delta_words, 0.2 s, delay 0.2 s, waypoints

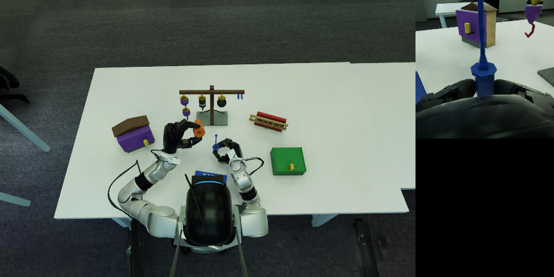R 18 916 441, -93 22 30, 32 2 95, 18, tips -28 74 127, -28 99 122, -56 44 53. L -42 704 407, 98 0 18, -6 -94 33, 37, tips 25 60 123, 30 109 125, 53 41 49. Camera 995, -2 88 48, 100 2 0

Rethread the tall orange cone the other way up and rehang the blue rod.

R left 2 down 2 near 2 tipnear 1 ccw 1 close 18t500500500i500501500 L right 10 away 6 tipaway 13 ccw 10 tipleft 11 close 14i500500500
